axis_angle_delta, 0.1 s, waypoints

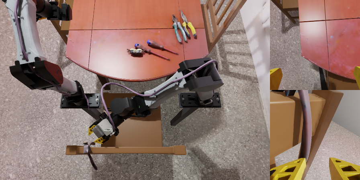R -197 185 161, -58 78 -23, 73 63 28, 30. L 279 348 301, 46 -2 -89, -3 -100 0, 94. Camera -259 9 866, 34 2 -94, 0 -100 -2

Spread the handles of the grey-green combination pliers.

right position: 2.1 -3.0 0.7; rotation: -0.15 -0.91 0.38 0.1; gripper: 3.1
left position: 0.0 0.0 0.0
